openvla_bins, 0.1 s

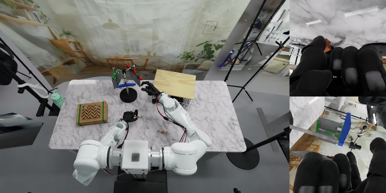R -20 -63 1178, -94 -21 -28, 10 62 -78, 40, tips -6 -119 195, 15 -159 195, 11 -119 113, 15 -111 103, 21 -115 96. L -64 170 1306, 69 26 68, -8 -90 43, 11, tips -20 146 196, -15 153 196, -11 118 119, -7 115 105, 2 117 92. Camera 1289, -1 -52 -85

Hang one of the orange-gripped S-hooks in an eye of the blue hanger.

128 128 128 128 128 128 111 128 128 128 128 128 128 128 128 128 128 128 128 128 128 128 127 118 127 133 137 120 0 128 128 128 128 128 128 128 128 128 128 128 128 128 128 128
